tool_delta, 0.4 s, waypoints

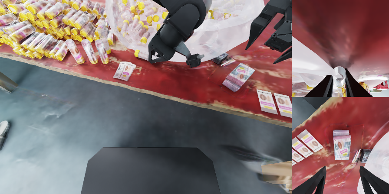R 262 171 218, 10 99 9, -68 0 74, 58. L 25 263 301, -40 89 19, -45 -1 -89, 19. Base. Camera 274, 0 86 51, 100 -1 0

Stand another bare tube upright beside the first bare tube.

R500500500500500500501 L450509439503552487481 B500500499
